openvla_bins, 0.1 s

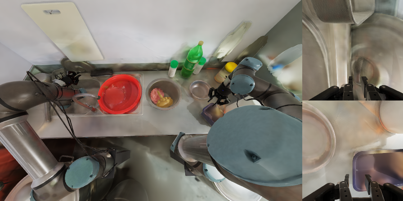R 426 15 700, -10 60 79, 54 70 -46, 36. L -661 -238 910, 19 -63 75, -1 -77 -64, 21. Camera 776, 0 -41 -91

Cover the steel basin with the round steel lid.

128 128 128 128 128 128 104 129 127 130 128 128 128 60
